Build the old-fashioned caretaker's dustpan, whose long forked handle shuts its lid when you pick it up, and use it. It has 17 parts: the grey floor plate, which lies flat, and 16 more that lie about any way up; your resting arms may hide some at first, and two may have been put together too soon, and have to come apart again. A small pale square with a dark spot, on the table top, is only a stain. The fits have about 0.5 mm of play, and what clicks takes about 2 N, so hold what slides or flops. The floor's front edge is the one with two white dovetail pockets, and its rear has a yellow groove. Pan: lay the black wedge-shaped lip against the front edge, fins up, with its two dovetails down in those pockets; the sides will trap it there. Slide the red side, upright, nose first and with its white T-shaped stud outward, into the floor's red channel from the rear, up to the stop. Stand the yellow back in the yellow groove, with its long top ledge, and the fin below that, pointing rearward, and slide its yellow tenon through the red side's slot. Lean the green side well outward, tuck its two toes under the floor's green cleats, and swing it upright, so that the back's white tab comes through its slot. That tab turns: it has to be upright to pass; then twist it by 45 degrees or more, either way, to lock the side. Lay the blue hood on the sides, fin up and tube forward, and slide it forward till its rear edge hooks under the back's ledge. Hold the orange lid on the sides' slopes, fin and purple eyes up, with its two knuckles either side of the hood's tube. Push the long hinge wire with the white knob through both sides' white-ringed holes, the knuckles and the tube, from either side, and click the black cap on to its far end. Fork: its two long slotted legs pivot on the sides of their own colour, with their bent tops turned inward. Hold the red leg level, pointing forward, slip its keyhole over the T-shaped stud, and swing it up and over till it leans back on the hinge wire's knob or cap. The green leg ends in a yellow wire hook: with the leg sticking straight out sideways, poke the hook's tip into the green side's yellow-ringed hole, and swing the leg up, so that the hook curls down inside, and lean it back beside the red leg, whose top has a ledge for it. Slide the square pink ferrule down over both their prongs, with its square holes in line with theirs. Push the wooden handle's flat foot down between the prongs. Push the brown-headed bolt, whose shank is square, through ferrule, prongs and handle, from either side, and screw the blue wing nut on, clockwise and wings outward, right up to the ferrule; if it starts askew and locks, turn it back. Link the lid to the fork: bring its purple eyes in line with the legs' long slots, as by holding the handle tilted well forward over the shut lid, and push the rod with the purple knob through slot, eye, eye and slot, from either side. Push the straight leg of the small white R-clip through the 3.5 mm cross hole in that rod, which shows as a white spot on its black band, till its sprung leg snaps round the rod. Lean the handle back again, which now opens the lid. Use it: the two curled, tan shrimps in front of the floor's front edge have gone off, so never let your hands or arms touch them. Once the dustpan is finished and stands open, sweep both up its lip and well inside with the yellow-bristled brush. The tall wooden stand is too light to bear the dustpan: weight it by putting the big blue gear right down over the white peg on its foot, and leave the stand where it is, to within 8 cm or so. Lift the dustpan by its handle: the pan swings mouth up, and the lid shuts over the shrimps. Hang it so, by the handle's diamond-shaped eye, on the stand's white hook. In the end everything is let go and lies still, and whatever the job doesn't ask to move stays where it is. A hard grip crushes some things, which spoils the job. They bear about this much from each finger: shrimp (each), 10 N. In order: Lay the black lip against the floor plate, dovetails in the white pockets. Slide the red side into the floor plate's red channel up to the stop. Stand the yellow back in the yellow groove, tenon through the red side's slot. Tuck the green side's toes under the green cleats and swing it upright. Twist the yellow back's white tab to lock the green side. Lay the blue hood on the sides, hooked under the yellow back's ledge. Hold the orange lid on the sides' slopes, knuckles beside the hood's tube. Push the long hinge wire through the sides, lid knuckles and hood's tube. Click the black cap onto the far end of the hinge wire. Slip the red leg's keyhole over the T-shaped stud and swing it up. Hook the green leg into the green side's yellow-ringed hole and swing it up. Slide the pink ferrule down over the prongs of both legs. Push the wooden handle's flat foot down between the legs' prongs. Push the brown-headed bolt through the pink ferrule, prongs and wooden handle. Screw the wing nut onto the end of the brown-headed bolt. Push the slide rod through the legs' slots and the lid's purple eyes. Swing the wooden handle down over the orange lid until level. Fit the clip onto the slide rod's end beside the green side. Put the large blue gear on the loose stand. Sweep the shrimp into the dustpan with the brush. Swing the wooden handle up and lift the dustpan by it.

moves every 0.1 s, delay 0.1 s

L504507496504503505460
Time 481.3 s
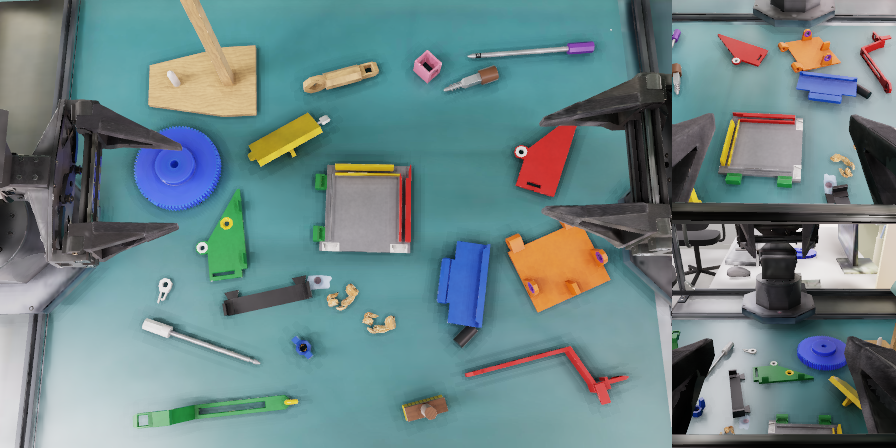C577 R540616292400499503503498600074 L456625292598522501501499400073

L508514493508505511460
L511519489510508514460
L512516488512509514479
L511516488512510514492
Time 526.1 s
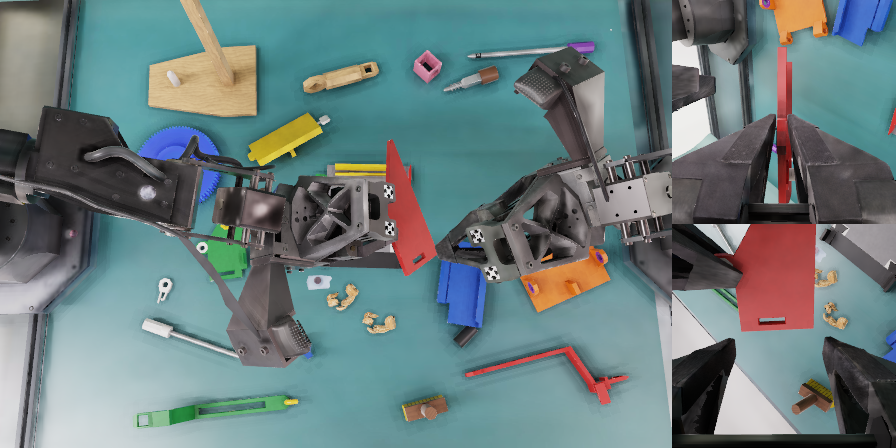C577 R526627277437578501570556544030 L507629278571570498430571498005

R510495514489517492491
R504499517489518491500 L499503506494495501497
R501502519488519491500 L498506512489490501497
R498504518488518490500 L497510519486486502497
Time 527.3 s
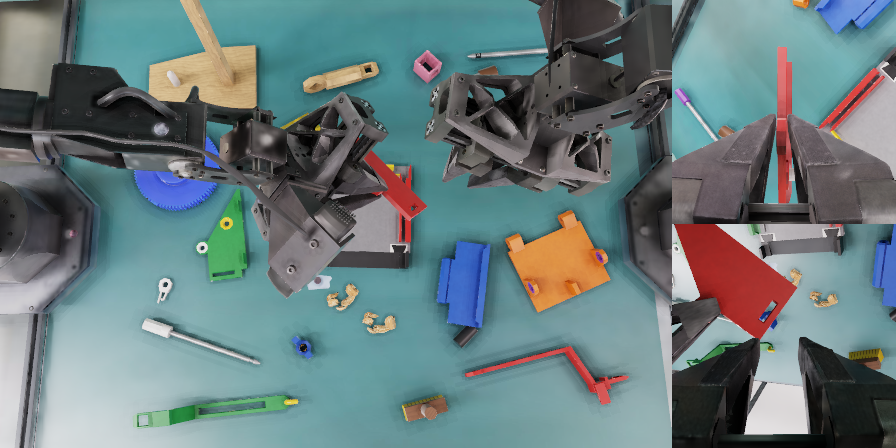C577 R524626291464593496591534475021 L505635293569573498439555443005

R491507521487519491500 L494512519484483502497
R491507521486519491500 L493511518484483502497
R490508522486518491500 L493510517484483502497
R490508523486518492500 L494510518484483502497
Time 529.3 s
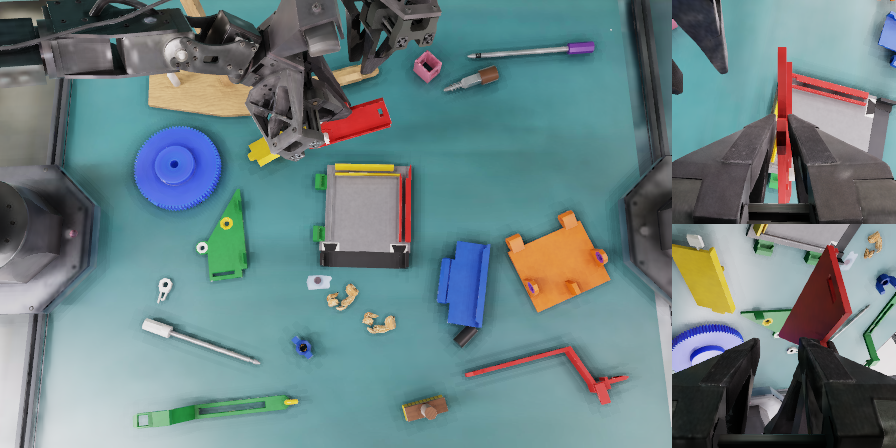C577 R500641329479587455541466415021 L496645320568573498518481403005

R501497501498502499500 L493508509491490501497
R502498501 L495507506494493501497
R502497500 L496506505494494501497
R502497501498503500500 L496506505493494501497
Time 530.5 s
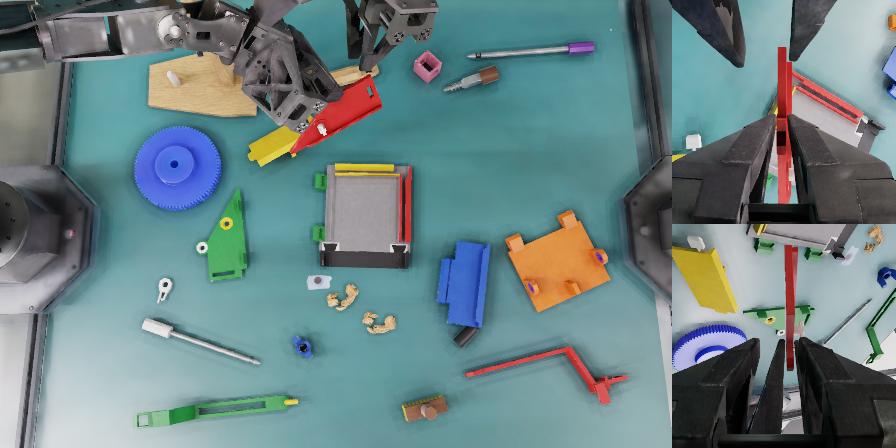C577 R499641329479586454538464415021 L493647326569572499537464414005

R501498499 L498504499
R500497500 L499503500
L500501500
hold
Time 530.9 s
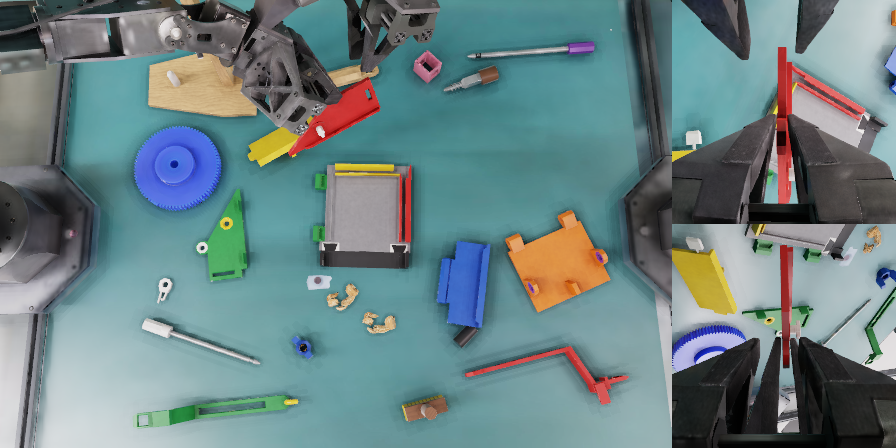C577 R500641329479586454538464415021 L493648325568573499537464415005

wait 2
R497506496
R495513491
R496512491
R495513488
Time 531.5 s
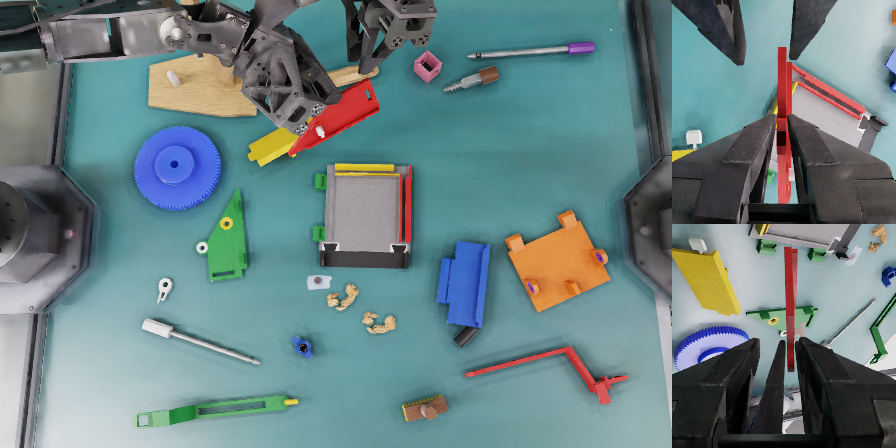C577 R499643329478586454537464414021 L493649325568573499537464414005

R496513488500498500500
R496512489
R497511490
R498511492
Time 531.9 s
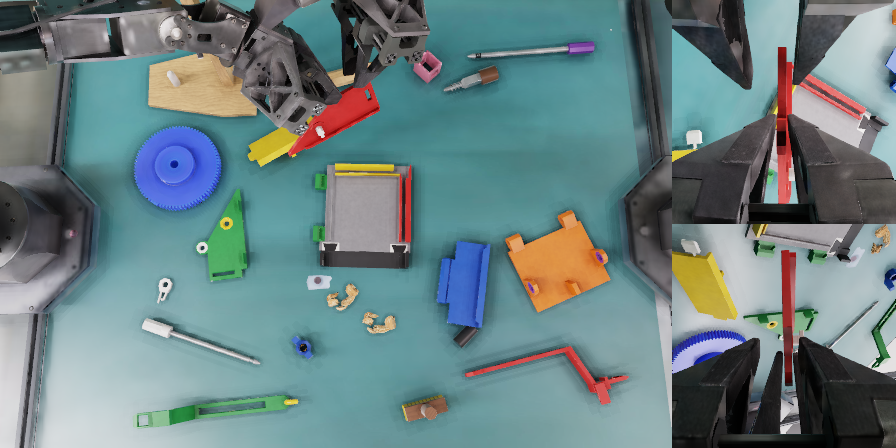C577 R498646327478586454537464414021 L493649325568573499537464414005

R498511492
R498510492
R498511491
R498511491
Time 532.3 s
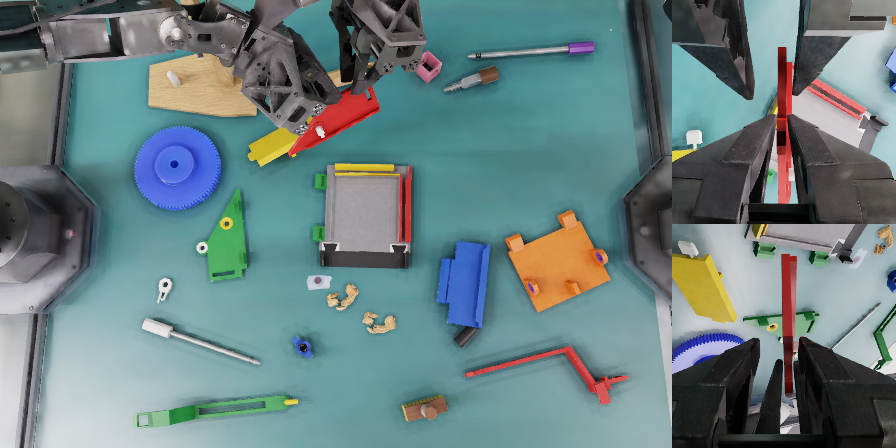C577 R497648325477586455537465414021 L493649325568573499537464414005

R499510493
R499507494
R500506496
R500506495
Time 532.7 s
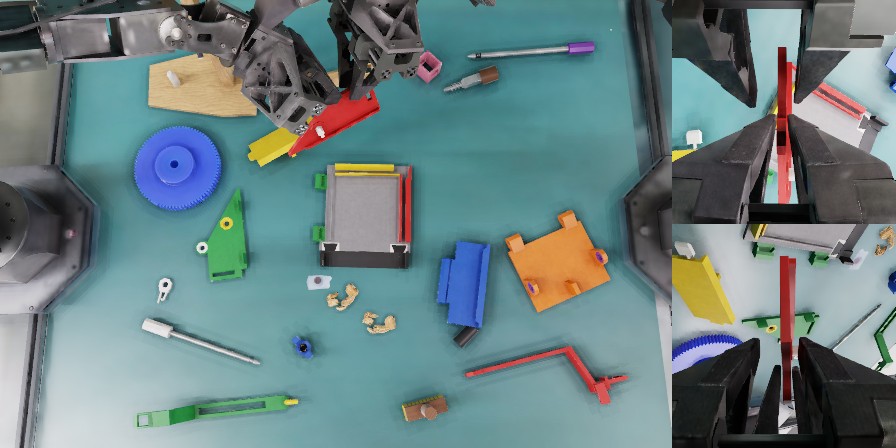C577 R496649324477586455537465414021 L493649325568573499537464414005

R500506495
R500506495
R500505496
R500504498
R500504500
R500504500
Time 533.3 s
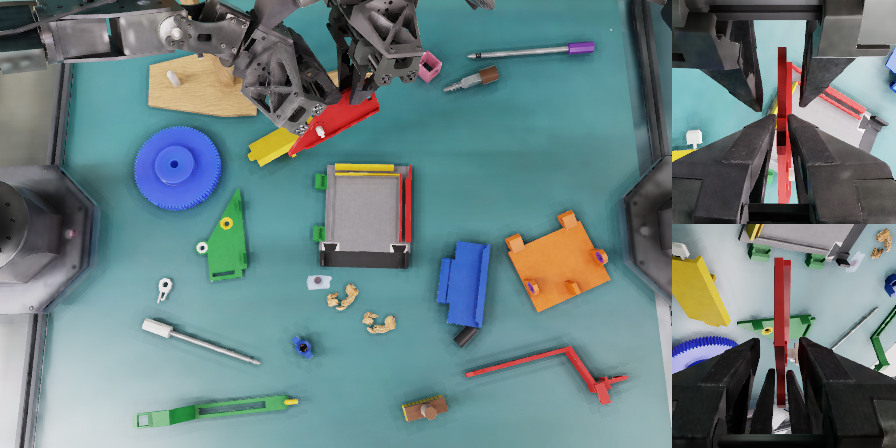C577 R496650323478586454538465415021 L493649325568573499537464414005

R500503500
R500502500
hold
hold
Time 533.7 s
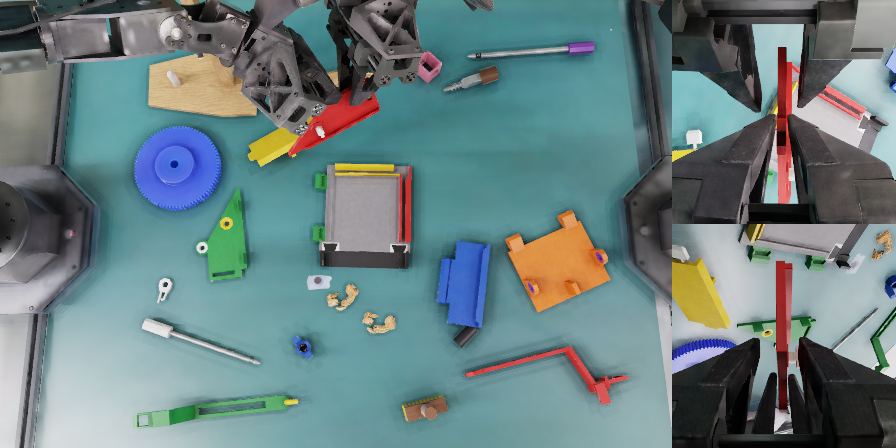C577 R496651323478586454538464415021 L493649325568573499537464414005

hold
hold
R500500500500500500479
R500500500500500500479
R500499500500500500492
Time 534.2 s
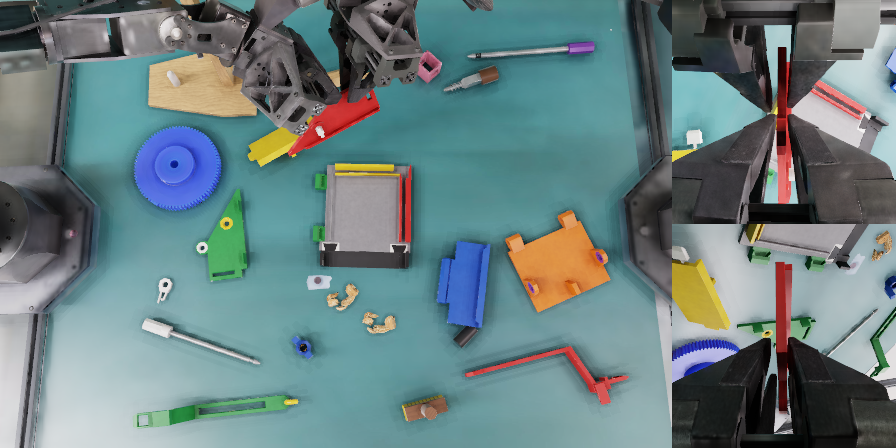C577 R496651323479586454538464415007 L493649326568573499537464415005

hold
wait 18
L499500500500500500514
L499501500500500500512
L500500500500500500508
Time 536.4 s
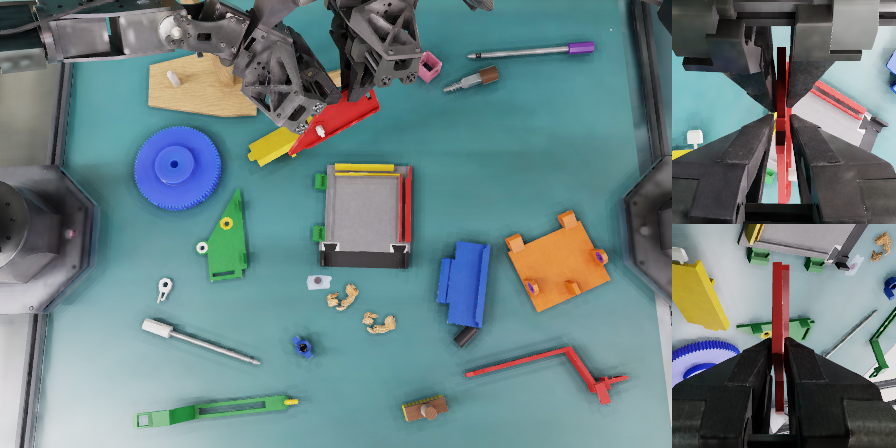C577 R497651323479586454538464415005 L493649326568573499538464415011

hold
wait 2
L492492500
L485485500
L479478500
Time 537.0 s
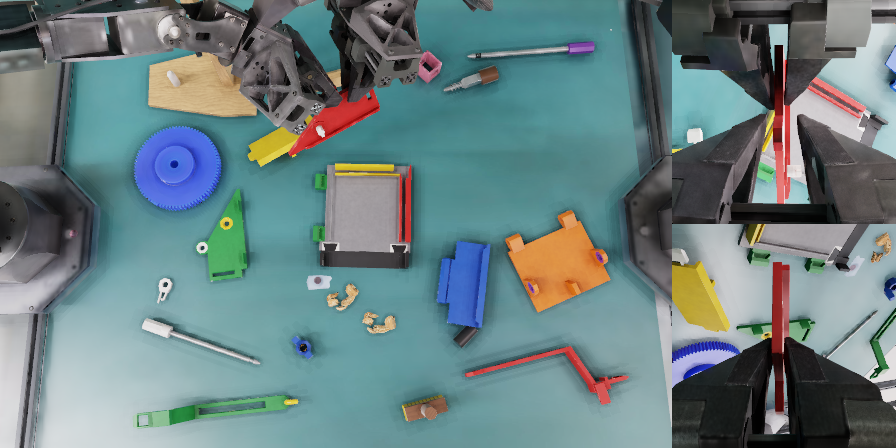C577 R497651323479586454538464415005 L492647325568573498537464414015

L476477502
L483485502
L490495502
L495502501
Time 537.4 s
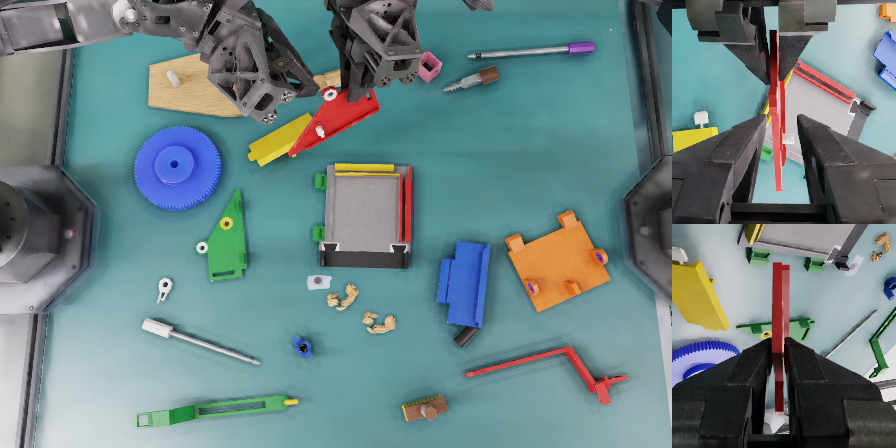C577 R497651323479586454539464415005 L487640325569573498536464414015

L496503502
L496502502
L497502503
L497502502
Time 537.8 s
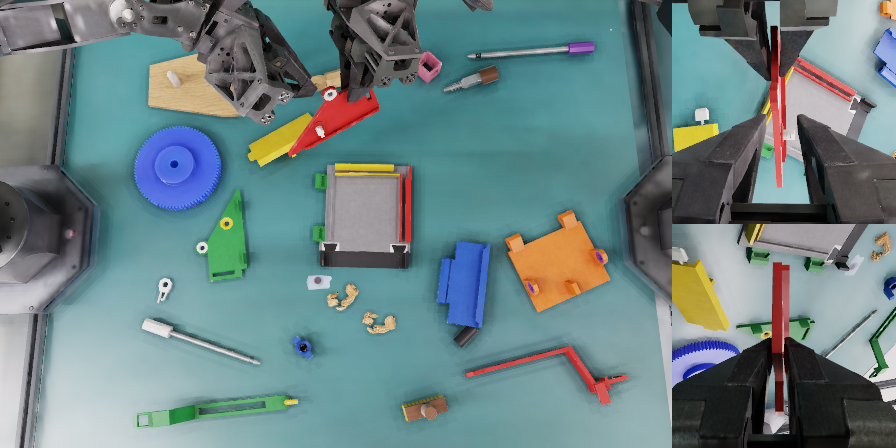C577 R497651323479586454539464415005 L486640325568573498536464414015

L499501501
hold
hold
hold
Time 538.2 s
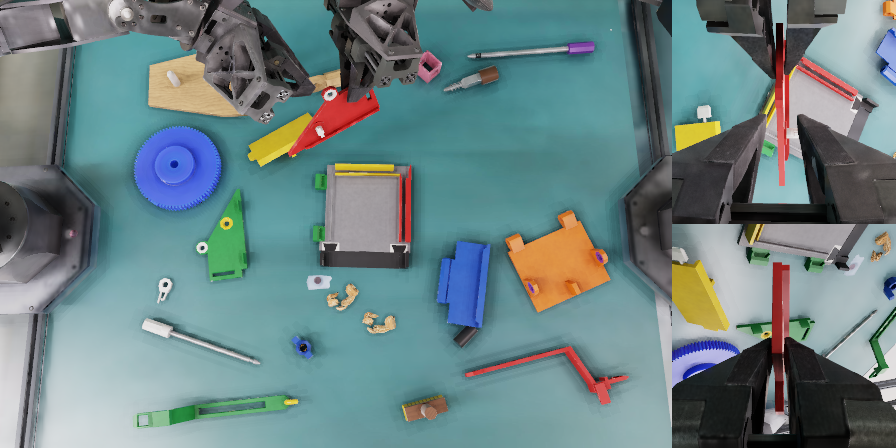C577 R496651323479586454539464415005 L485640325568573498537464415015

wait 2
R503501503501493502496
R506502506502487504496
R509505509503483505496
R511507512503482504496
R511510512503482504496
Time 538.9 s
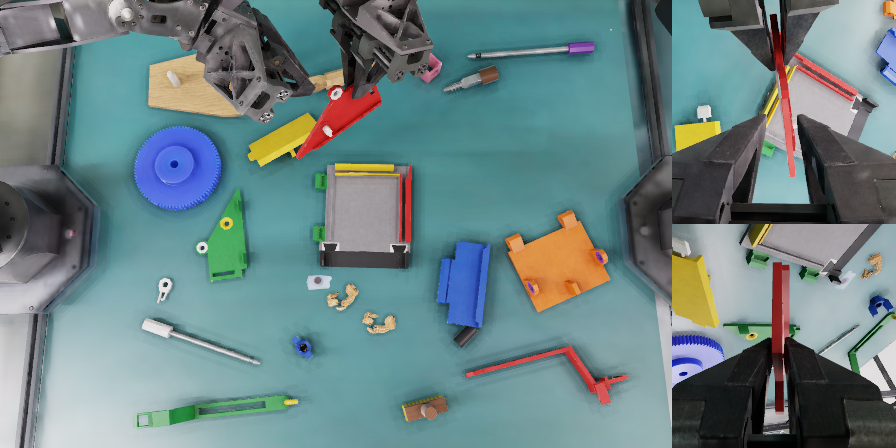C577 R499651325482587453557470423005 L485640325568573498537464415015

R511511512503481505496
R511513512502481505496
R511514512502482505496
R512516512502482505496 L509508494501501498535
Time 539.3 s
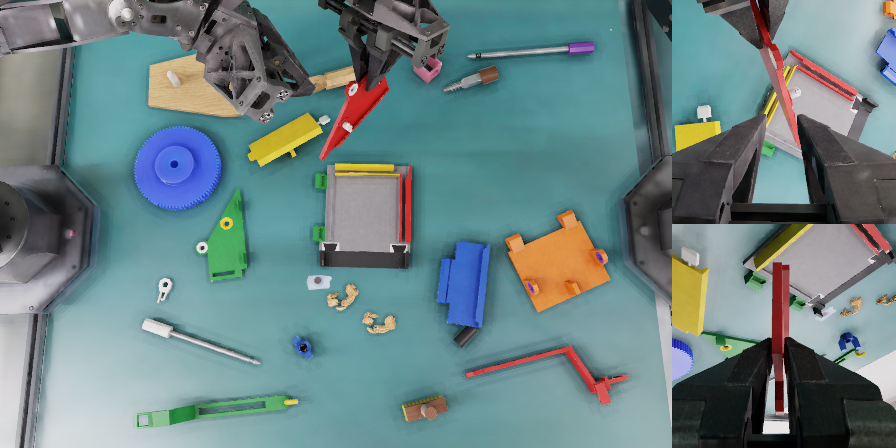C577 R503654328486587452574477437005 L485640325568573498537464415015

R512517511501481505496 L519516487503503496535
R512518509500484504496 L524526479504504496522
R511517508500486503496 L525531473505505496505
R511516506500487502496 L524534474505504497500
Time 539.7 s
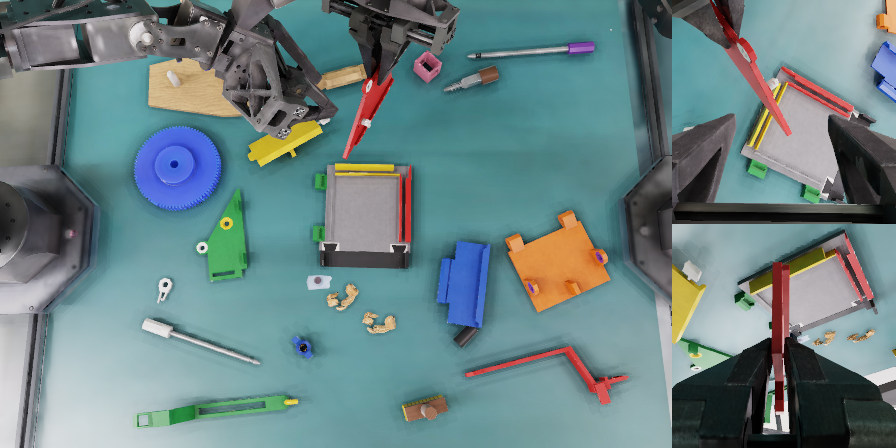C577 R507659333490587452589486456005 L492645321573569500533465412050

R509514503500492501496 L516526481503503498500
R509515503500492501496 L513527482504502499500
R511517503499490501496 L513532480506501499500
R512520505499488502496 L515538475508502499500
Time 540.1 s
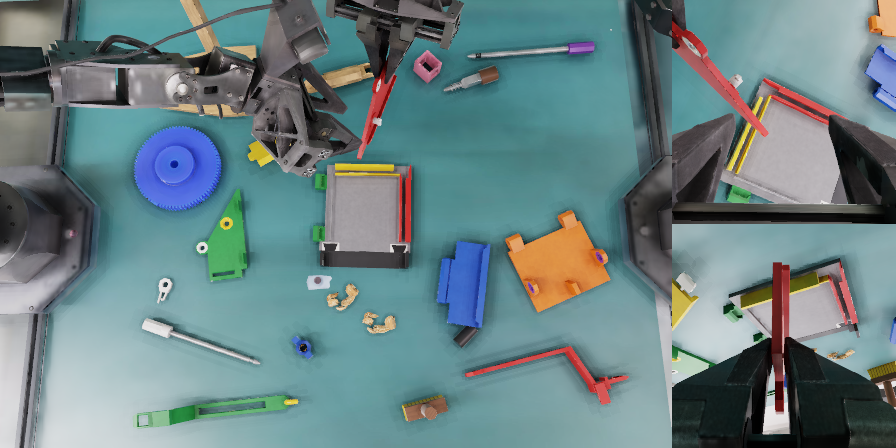C577 R509663335492587452594490467005 L498654316575566504531469410050

R510516503499492501496 L510528478506503500500
R512518503499490501496 L505530482507501501500
R514522504499487503496 L503536483510500501500
R513521503499488502496 L502533483509500501500
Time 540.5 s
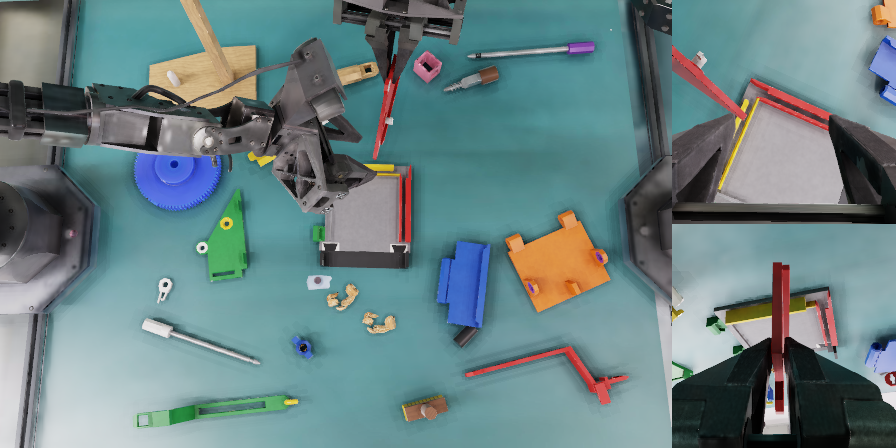C577 R512667337495587451597494478005 L501662310576564508530476408050

R514522504499489502496 L498534481512501502500
R515524504498487503496 L493538483514500504500
R514521502498489502496 L492534485512500504500
R510514500499494500496 L494534488509500503500
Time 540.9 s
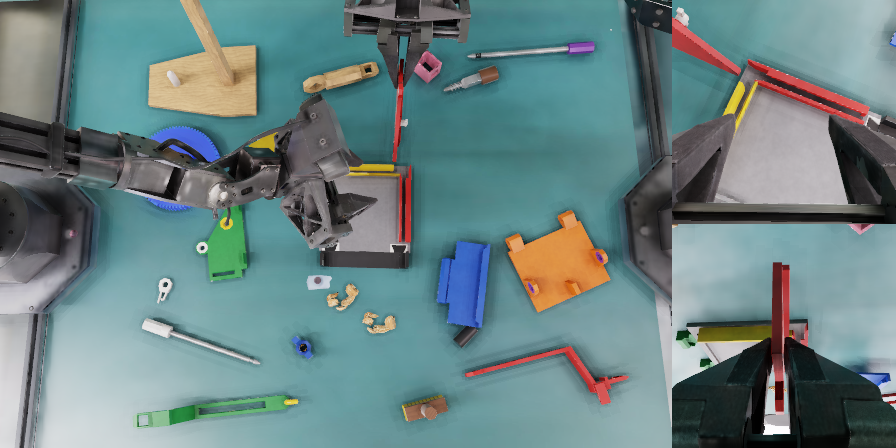C577 R515673339497586450600499494005 L501672305576563518531489406050

R506508499 L497533494506500502500
R504506498 L497528496504501502500
R504505497 L499523497503502502500
R504505497 L500521496502502502500
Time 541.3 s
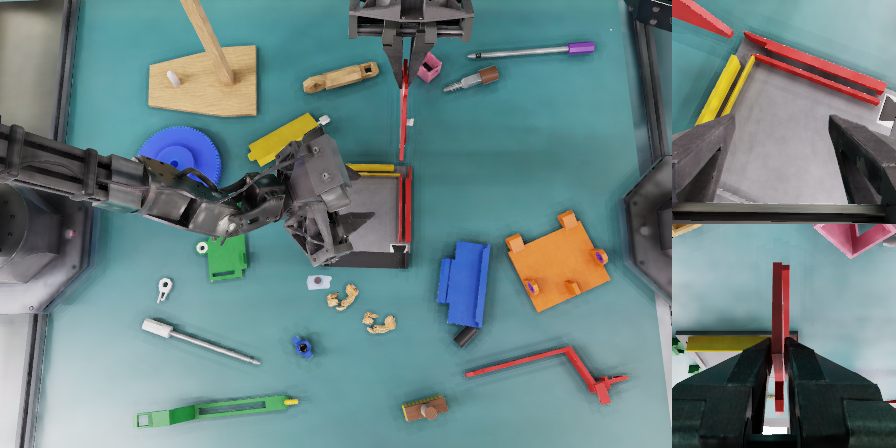C577 R517675340498587450600500496005 L501681304574563523533496406050

R504504497 L501518496
R503503497 L502515496
R502502498 L503513496
R501501498 L503511497
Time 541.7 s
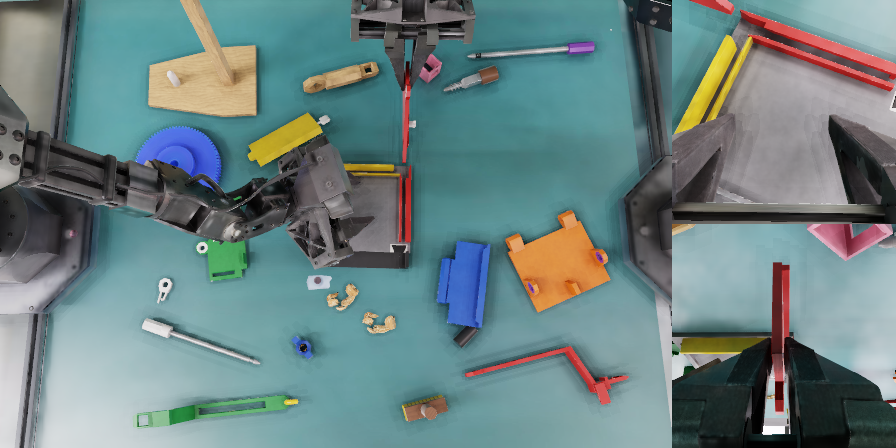C577 R518676339499586449600499497005 L501686304574564523533497405050

L503508497
L502508498
L502508497
L501510497
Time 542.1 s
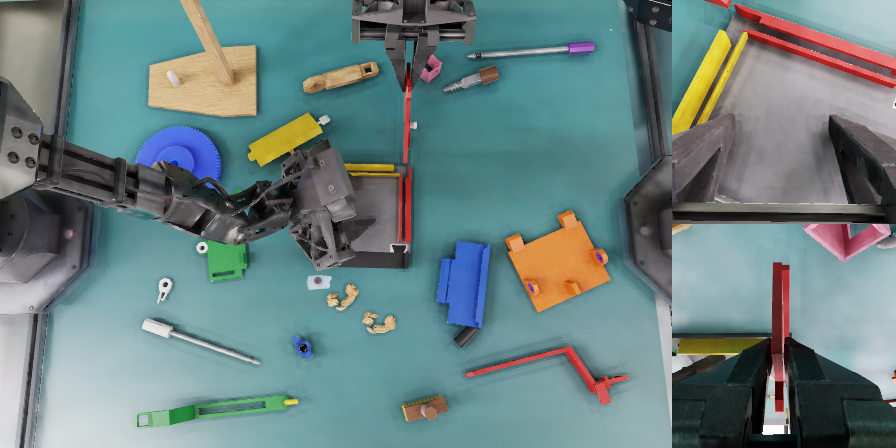C577 R518676339499586449600499497005 L502688304574563523532497405050

L499510496
L498510497
L497510497
L497510497
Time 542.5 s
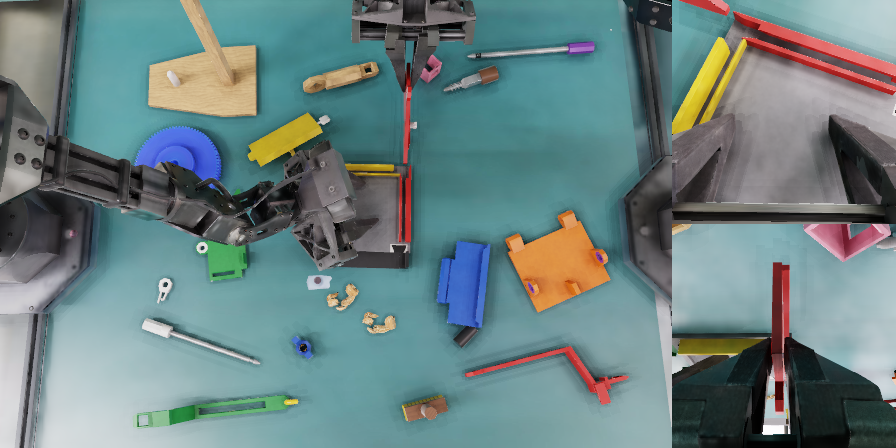C577 R518676339499586449600499497005 L502688304575561524532498405050

L497510496499501503500
L497509496
L497510496
L497509496
L496510496
L496510496
L497509496
L496509497
L496510497
R499503500 L496510497
R499506499 L496509497
R499506498 L496509497
R500508497 L496509497
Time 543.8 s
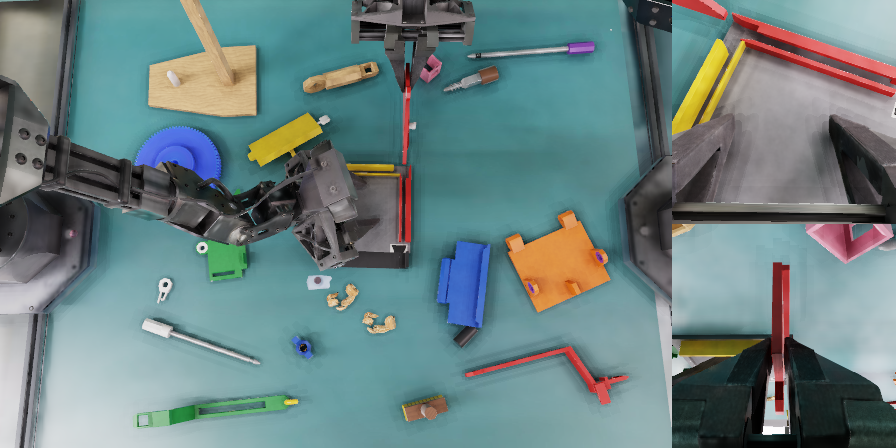C577 R518677339499586450600499497005 L503688304575562523532497405051

R500509497 L496509497
R500509497 L496509497
R499506498 L496509497
R500504498 L496509497
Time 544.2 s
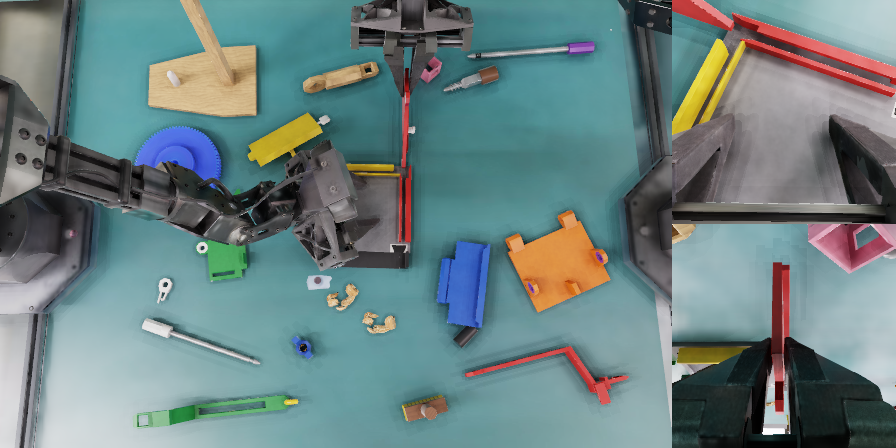C577 R517679338499586450600499497005 L503688304575562523532497405051

R500502499 L496509497
R500502499 L496509497
R500502499 L496509497
R500502499 L496509497
L496509497
L496509497
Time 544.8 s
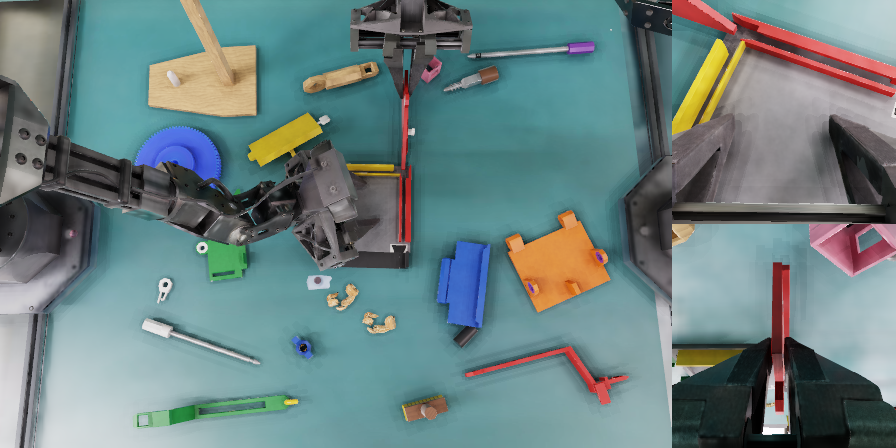C577 R517679338499586449600499497005 L503688304575562523532497405051

L496509497
L496509497
L496509497
L496509497
L496509497
R499501498501500500496 L496509497
R499503495 L496509497
R499502492 L496509497
R500500490 L496509497
R499498490 L496509497
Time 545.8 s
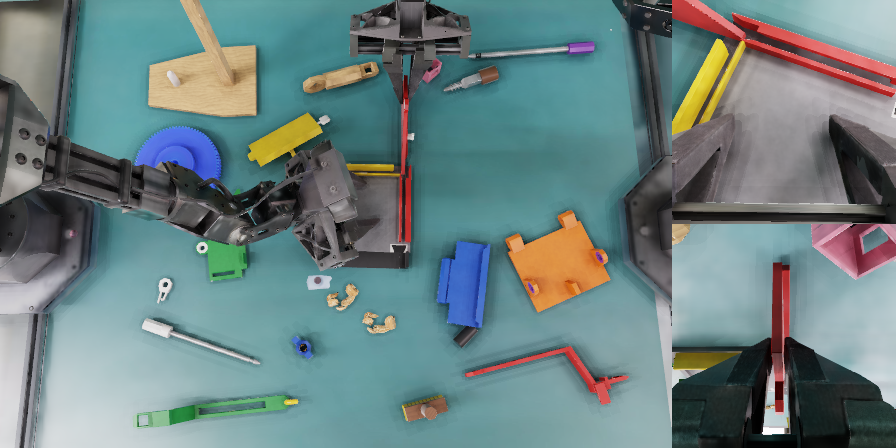C577 R517681336500586449600499497005 L503688304575562523532497405051

R499496490 L496510497
R498496491 L496509497
R498496490 L496509497
R498496490 L496509497
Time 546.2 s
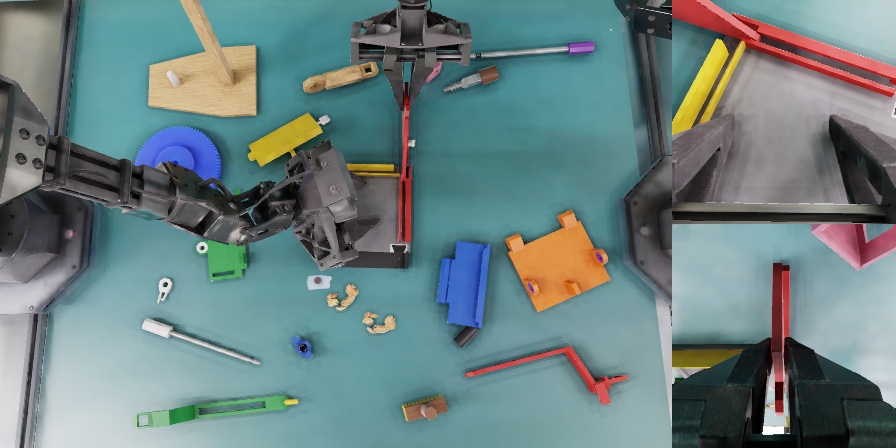C577 R517681334499586449600499497005 L503688304575562523532497405051

R498497491 L496509497
R498496494 L496509497
R499497496 L496509497
R499496497 L496509497
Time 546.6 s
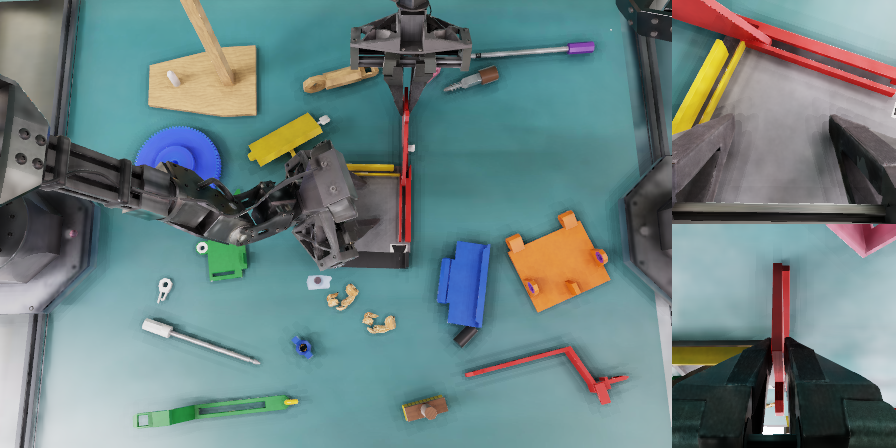C577 R517681333500586449600499497005 L503688304575562523532497405051

R499496497 L496509497
R499496496 L496509497
R498496498 L496509497
R499497500 L496509497
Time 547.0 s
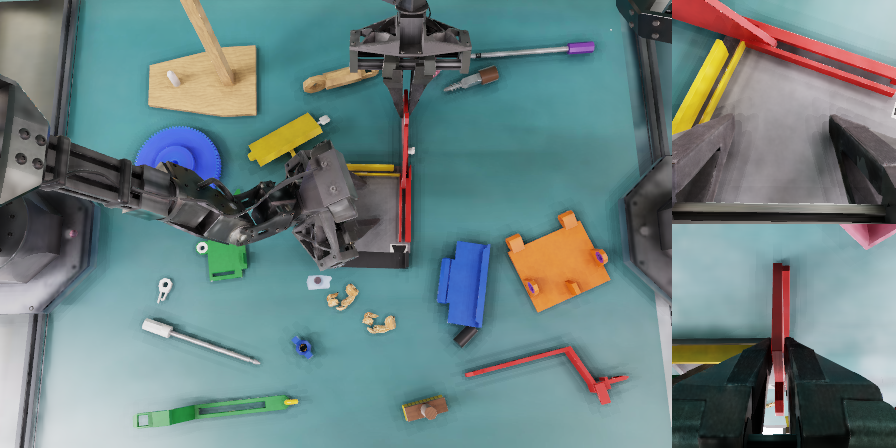C577 R517681331500586449600498498005 L503688304575562523532497405051

R500497501 L496509497
R499497502 L496509497
R499498502 L496509498
R499498502 L496509497
R499498502 L496509497
R500498501 L496509497
L496509497
L496509497
L496509497
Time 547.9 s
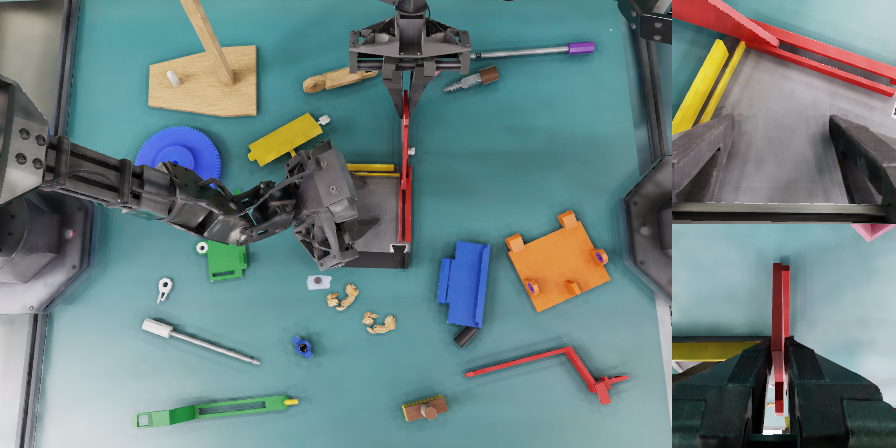C577 R517681331500587450600499498005 L503688304575562523532497405051

L495510497
R500500496501501500496 L496509497
R500500490502501500496 L496509497
R500501484503501500496 L496509497
R499502478 L496509497
R498503473 L496509497
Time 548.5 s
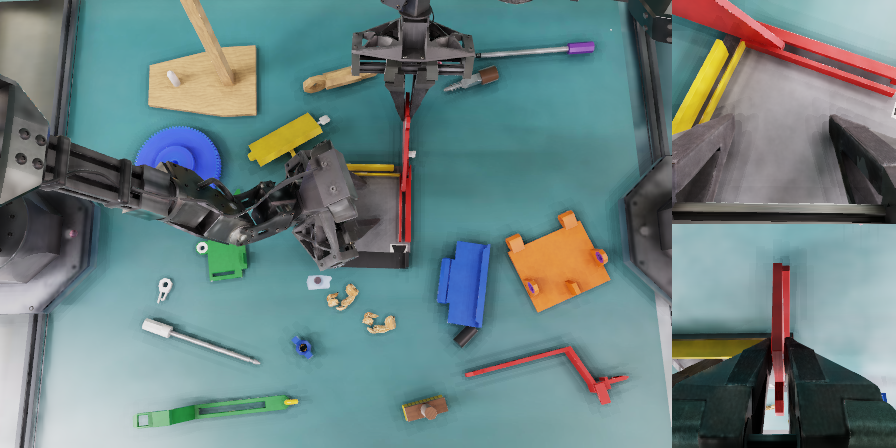C577 R517680329499588452600499496005 L503688304575562523532497405051

R498503471 L496509497
R498502468 L495510497
R498502468 L496509497
R499502478 L496509497
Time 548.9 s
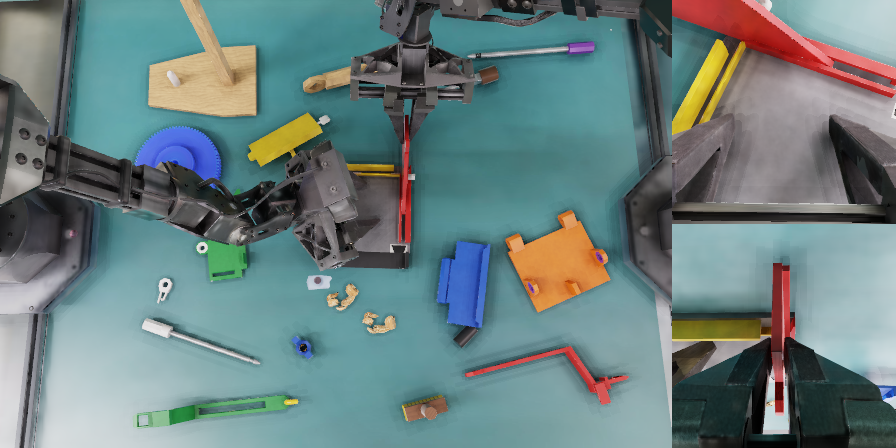C577 R517680321499588453600499496005 L503688304575562523532498405051

R499502480 L496509497
R500502481 L496509497
R499502479 L495510497
R499502484 L495510498
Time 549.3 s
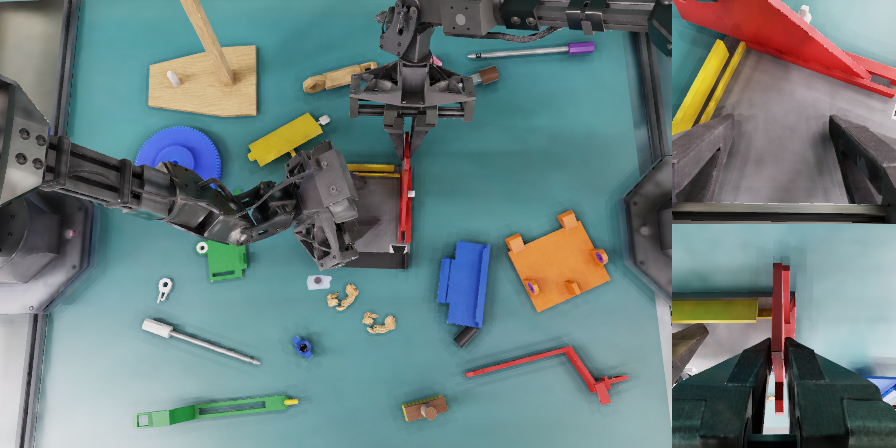C577 R517680314499588453600499496005 L503688304575562523531498405051

R499502486 L495510498
R499502487 L495510497
R499502486 L495510498
R499502486 L495510497
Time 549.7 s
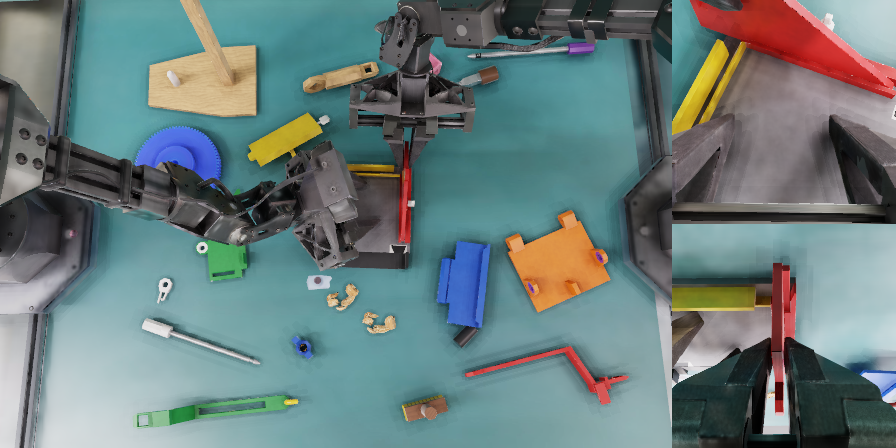C577 R517680312499588453600499496005 L503688304575562523531498405051

R499502486 L495510498
R499502486 L495510497
R499502488 L495510498
R500502491 L495510497
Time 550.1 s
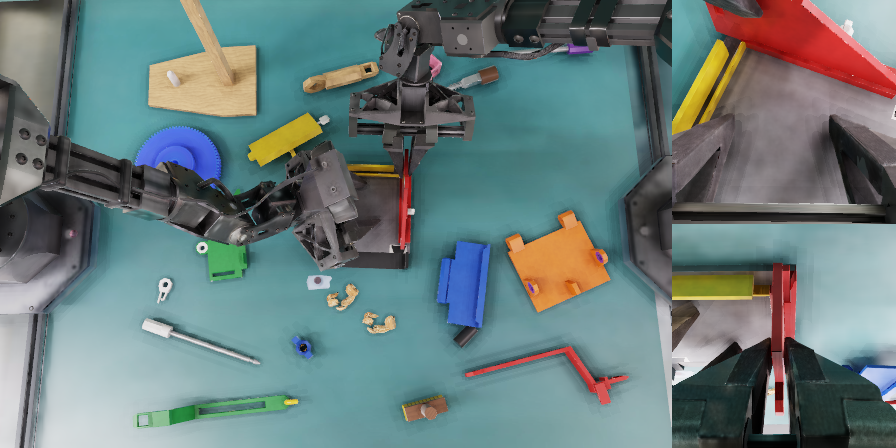C577 R516680309499588453600499496005 L503688304575562523531498405051

R500502493 L495510497
R500502494 L495510497
R500502493 L495510497
R500502493 L495510497
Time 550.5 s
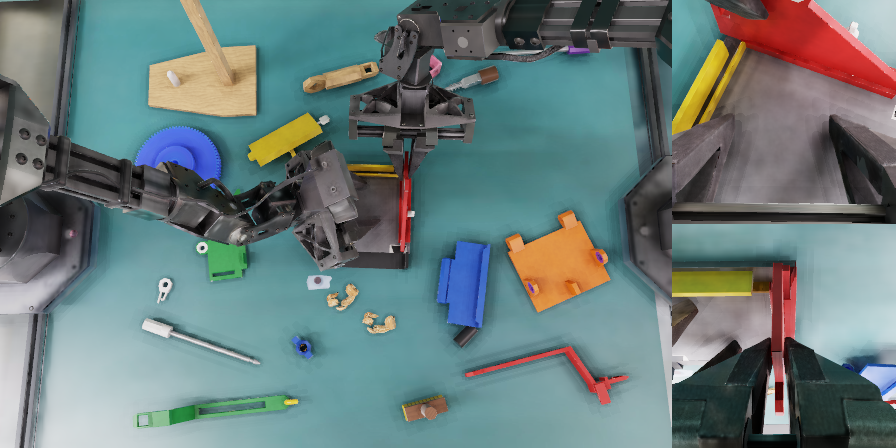C577 R516680309499588453600499496005 L503688304575562523531498405051

R500502495 L495510497
R500501498 L495510497
R500502499 L495510497
L495510497
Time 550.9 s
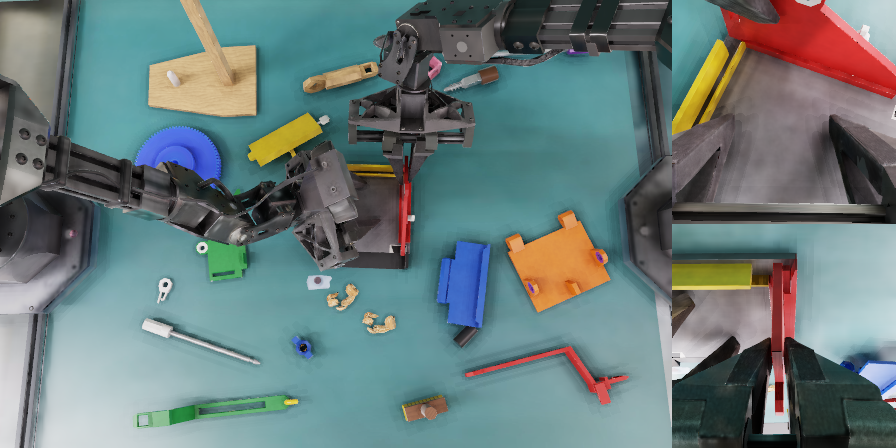C577 R516680307499588453600499496005 L503688304575562523531498405051

L495510497
L495510497
L495510497
L495510497
R500501500500500500517 L495510497
R500501500500500500517 L495510497
R501501500500500500513 L495510498
R502501503 L495510497
R502501503 L495509497
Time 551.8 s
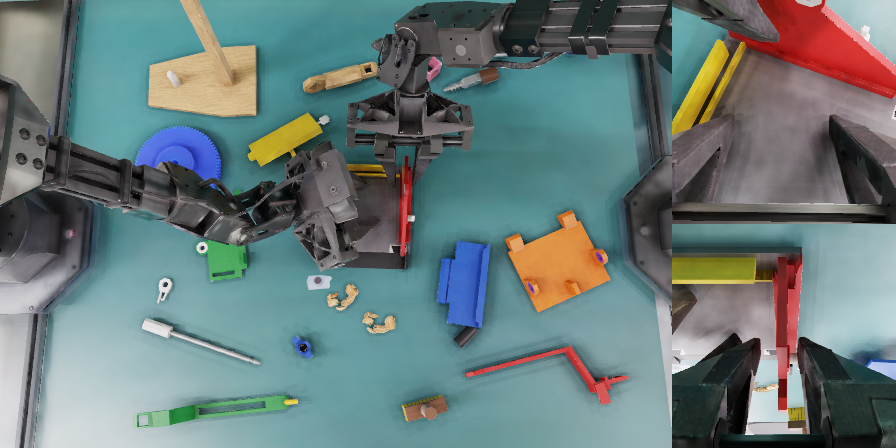C577 R516680306499588453600499497020 L503688304575562523531498405051

R502501503 L495510497
R502501503 L495510497
R502494506 L495510498
R502486510 L495510497
R501478513 L495510497
R498472516 L495510497
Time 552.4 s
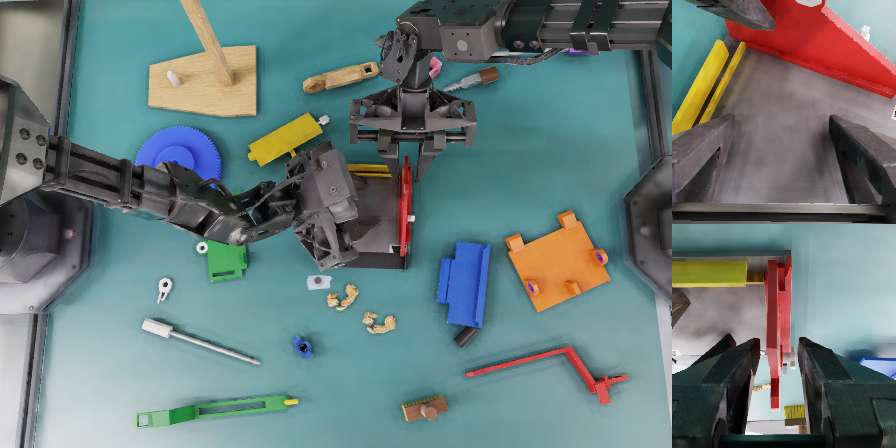C577 R517679308500588452600498497021 L503688304575562523531498405051

R496478512 L495510497
R496486507 L495510497
R496492504 L495510497
R496493503 L495510497
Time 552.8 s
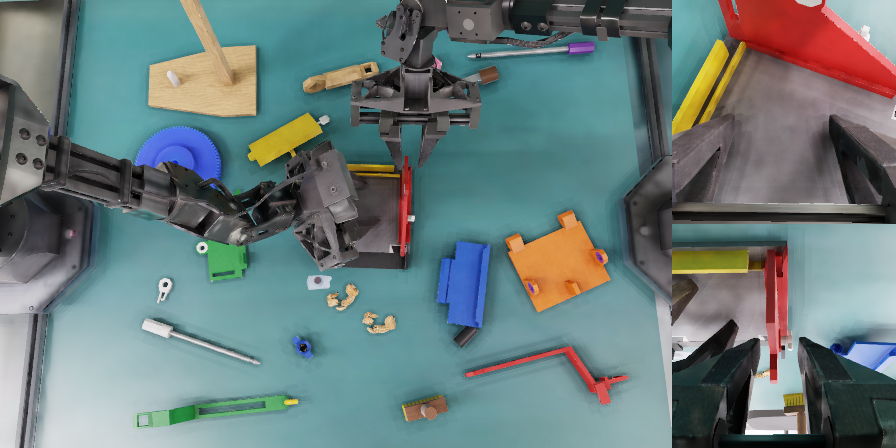C577 R518674311500588452600498497021 L503688304575562523531498405051

R496493503 L495510497
R496493502 L495510497
R496495502 L495510497
R498497502 L495510497
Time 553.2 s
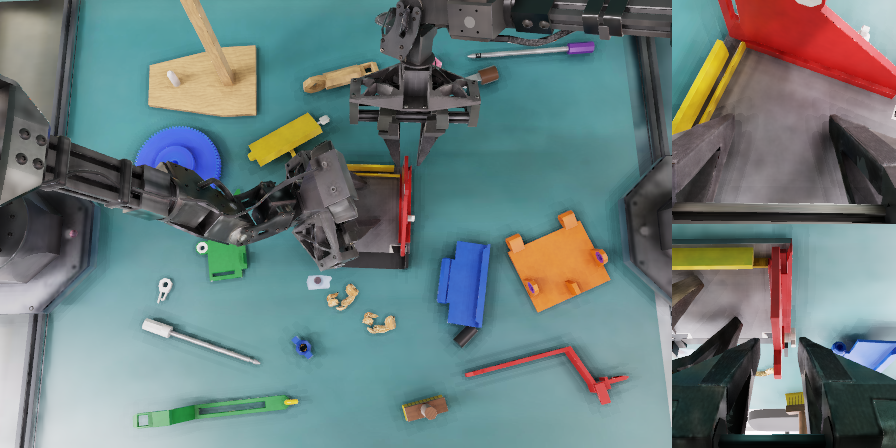C577 R517673311499588452600499496021 L503688304575562523531498405051

L495510497
L495510497
L495510497
L495510497
L495510497
R499495501504494500505 L495499497500501502500
R498490503509489500505 L494488498500500501500
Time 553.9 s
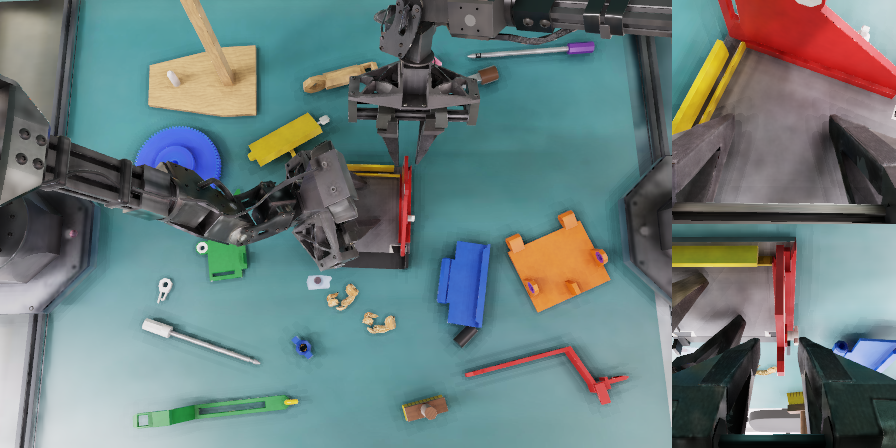C577 R517673312499588453600499497022 L503688304575562523531498405051

R498490503512484501500 L493477495498501500500
R497491501513481502500 L495467491497503499500
R496497502512481501500 L495463482495508500500
R496500503512483501500 L495463475492511500500
